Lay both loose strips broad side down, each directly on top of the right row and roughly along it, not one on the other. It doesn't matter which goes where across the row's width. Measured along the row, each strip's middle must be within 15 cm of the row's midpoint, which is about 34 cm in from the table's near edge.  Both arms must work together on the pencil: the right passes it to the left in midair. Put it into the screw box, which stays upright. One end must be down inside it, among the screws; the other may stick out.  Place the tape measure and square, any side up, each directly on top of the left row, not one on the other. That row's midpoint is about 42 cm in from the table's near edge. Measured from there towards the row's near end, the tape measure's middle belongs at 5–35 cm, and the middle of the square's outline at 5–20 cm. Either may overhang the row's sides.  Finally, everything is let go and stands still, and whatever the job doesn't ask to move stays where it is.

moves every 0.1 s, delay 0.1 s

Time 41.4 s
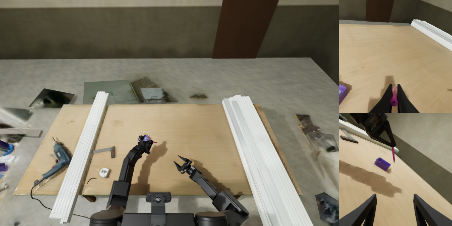C548 R510783397426496567558446561049e592760309 L464775430560523577580475445006e413772320

R497497496 L467505523505491502494
R497498497 L466505524505491502494
R497498497 L467507523505491503494
R497498497 L466507522504491503494
R498499497 L477506514502495501494
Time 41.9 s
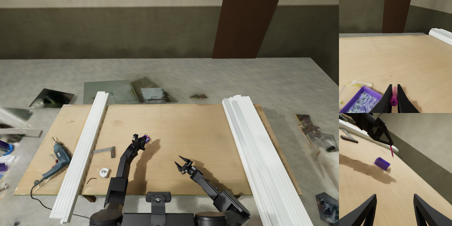C548 R510782396426496567558446561049e593760308 L450777441548515587588484455006e410769324

R499501497 L481510512501496501494
L482512512502495502494
L482514512501495502494
L487510508500497501494
L492511505
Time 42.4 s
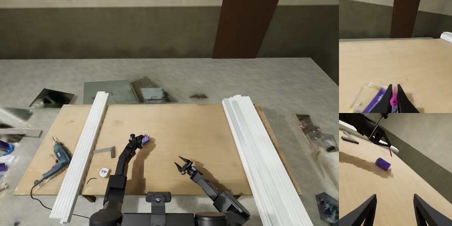C548 R510783396426496567558447561049e593760307 L443781445542512590591486460006e409767326

L495511503
L496512503
L496510502
L496509502
L496508503
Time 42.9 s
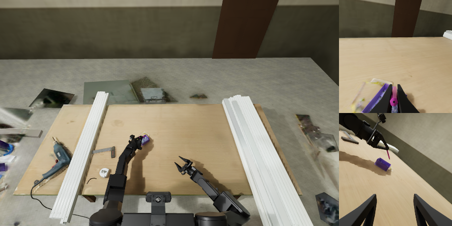C548 R510783396426495567558447561049e593760307 L443785445541512590591486460006e409766327

L496509503
L497506502
L497503502
L498501502
L497501502
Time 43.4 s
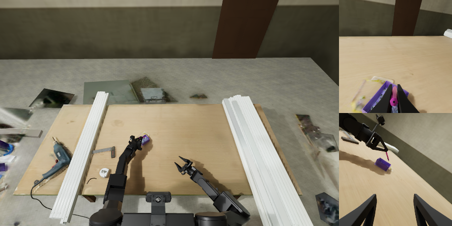C548 R510783396426495567558447561049e593760307 L442787446541513590591486461006e409765328

L498501502
L498501502
L498500501
L498500501
hold
hold
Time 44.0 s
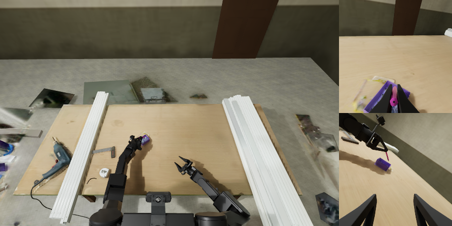C548 R510783396426495567558447561049e593760307 L442787446541513590591487461006e409765329

hold
hold
L497507500
L495514500
L494521500
L496522499
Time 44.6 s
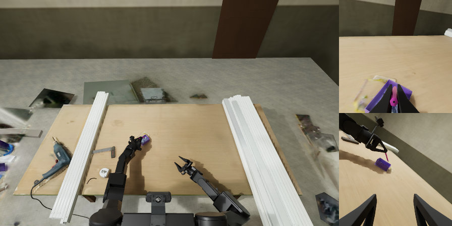C548 R510783396426495567558447561049e593760307 L441790447541512590591487460006e409764330

L499518499
L501514500
L502507500500500500524
L503503500500500500524
L504501500500500499519
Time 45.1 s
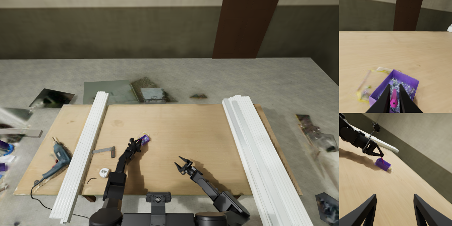C548 R510783396426495567558447561049e593760307 L439796446541513591591488461026e409763332

L504501500
L503501500
L503500500
L503499500
L499497493
L496494485
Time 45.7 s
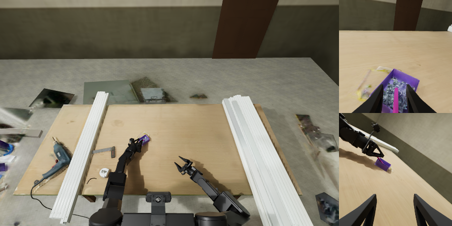C548 R510783396426495567558447561049e593760307 L439796446541513590591487461029e408763330

L493488481500499499500
L487494476497497500500
L487483480495492500500
L490470485493489499500
L497461487495490498500
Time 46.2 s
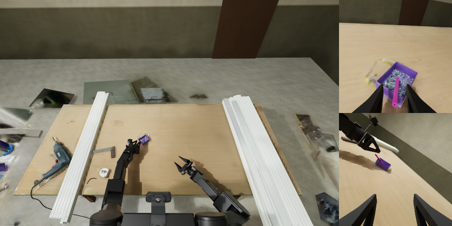C548 R510783396426495567558447561049e593760307 L434790439531525592595484473029e408770320

L504463488495492497500
L504478491498496498500
L501491494
L498504495
L498507495
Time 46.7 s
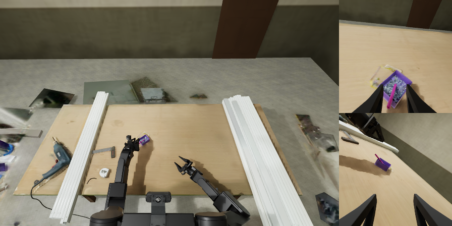C548 R510783396426495567558447561049e593760307 L435780437525528593596482479029e411773316

L498507495
L499505496
L499501498
hold
hold
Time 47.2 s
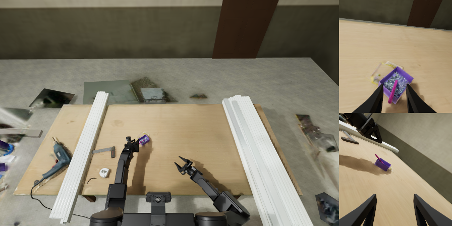C548 R510783396426495567558447561049e593760307 L435781436525529592596481480029e411774315

hold
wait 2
L489502497495498501500
L477505494490495502500
L470502493488494502506
L464502493487494503506
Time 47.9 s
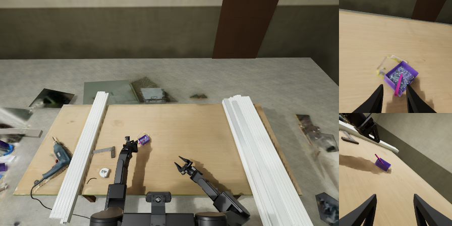C548 R510783396426495567558447561049e593760307 L429784433520542588597480488032e410774314

L462499494489494504507
L463498496489494504505
L464498496488494504506
L464497497488493504500
L463493500489493504506
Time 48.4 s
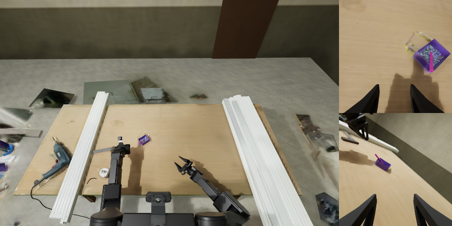C548 R510783396426495567558447561049e593760307 L412790427508565575599485503041e404771314

L463494500489494504504
L461498498488494504506
L460501496487493504500
L460501497487493504506
L464501498487493503500
